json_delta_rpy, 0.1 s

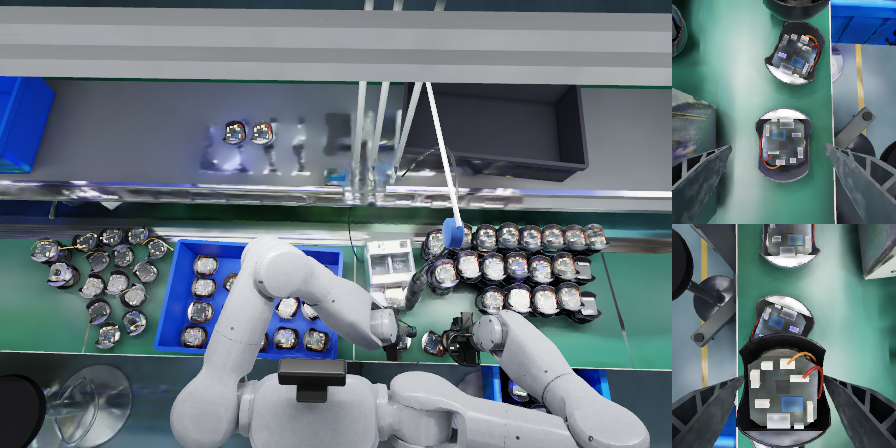R 155 -367 76, 0 21 -98, 100 0 0, 64. L 166 -205 75, 1 -36 -93, -100 -4 0, 80. Camera 71 -45 1254, 35 2 -94, 2 -100 -1

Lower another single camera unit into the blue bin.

{"right": {"grip": 0.61}, "left": {"position": {"x": -1.6, "y": -2.2, "z": -1.2}, "rotation": {"roll": -0.2, "pitch": 0.1, "yaw": 0.0}}}
